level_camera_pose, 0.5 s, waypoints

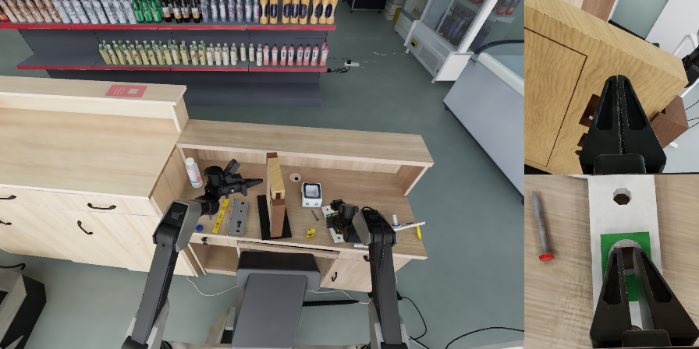R 325 984 579, -9 68 72, 99 -1 13, 8. L -12 705 574, 95 2 30, 28 -40 -87, 0. Camera 1013, 0 76 65, 100 0 0
R581746395491568572599499513008 L497676393595502530528460413000

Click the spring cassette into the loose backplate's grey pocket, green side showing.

R581747393491570570599499514008 L502677394595503530528459413000
